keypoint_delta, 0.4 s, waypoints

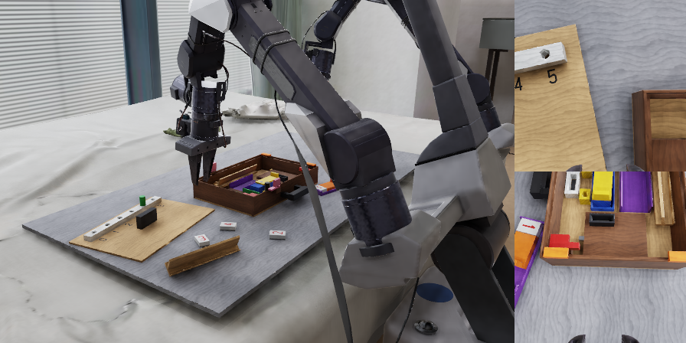R 133 306 1244, -15 97 -21, -81 0 58, 23. L -117 347 995, -11 99 7, 59 1 80, 27. Camera 436, 0 32 95, 100 0 0

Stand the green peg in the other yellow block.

R500500500496500502503500497 L395499468491499506503500489
